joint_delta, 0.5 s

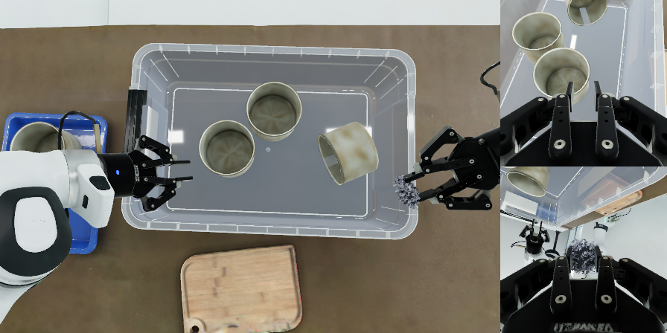R joints -5 9 -5 -100 53 71 44, 494 -257 304, -36 81 -46, -85 -49 -19, 33. L joints 3 -4 -24 -126 -59 129 102, 534 128 194, 13 -71 -70, -99 -16 -2, 28. Camera 467 -14 861, 11 2 -99, 0 -100 -2

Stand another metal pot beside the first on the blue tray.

R500500500500500500500467 L460544462494421602506501
